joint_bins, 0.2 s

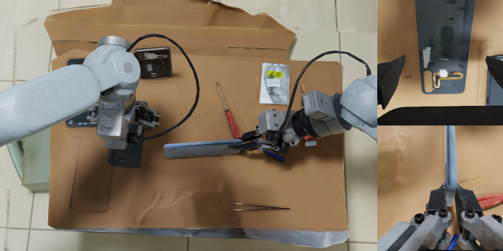R joints 2 36 -62 81 43 3 -51, 435 -103 50, -4 77 -64, 100 0 -6, 9. L joints -36 -65 97 -81 20 -37 46, 493 129 37, -1 0 -100, 16 99 0, 89. Camera 121 22 1224, 30 -2 -95, -7 -100 0

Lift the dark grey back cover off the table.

128 128 128 128 128 128 128 0 130 127 128 130 130 128 127 248
